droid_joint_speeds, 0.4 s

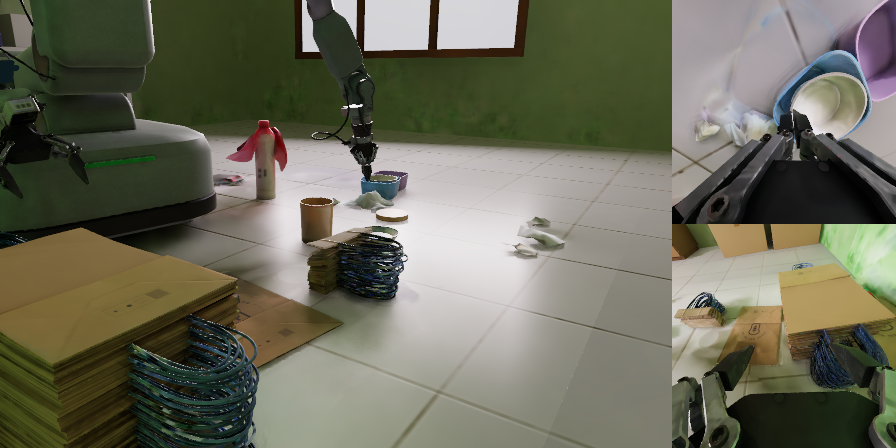R joints -115 73 27 122 13 -14 3, 294 -201 227, 79 14 -59, 15 -99 -3, 101. L joints 38 -14 87 -44 97 8 -24, 59 787 60, 5 14 -99, 28 95 14, 3. Camera 1167 -427 413, -69 66 -29, 69 72 0

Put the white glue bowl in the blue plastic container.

[0.00, 0.00, 0.00, 0.00, 0.00, 0.00, 0.00, 0.00, 0.06, -0.08, 0.00, 0.10, -0.06, 0.03, -0.02, 1.00]
